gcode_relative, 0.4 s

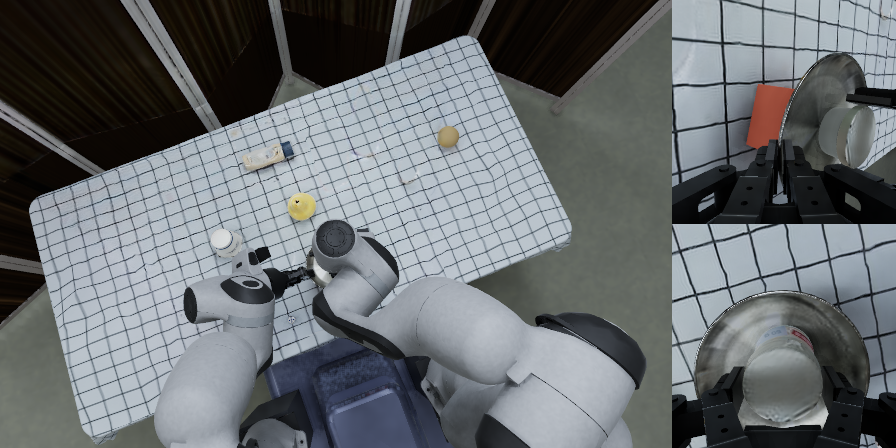R 364 -63 107, 1 0 -100, -97 25 0, 53. L 360 12 91, 0 -68 -73, 0 -73 68, 4. Camera 230 -14 1199, 20 -8 -98, -36 -93 0

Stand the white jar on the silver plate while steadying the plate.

T1 G91 G1 X-0.4 Y0.1 Z-0.6 A-0.3 B-0.2 C-0.3 S73.8
T2 G91 G1 X0.0 Y0.0 Z0.0 A0.0 B0.0 C0.0 S0.4
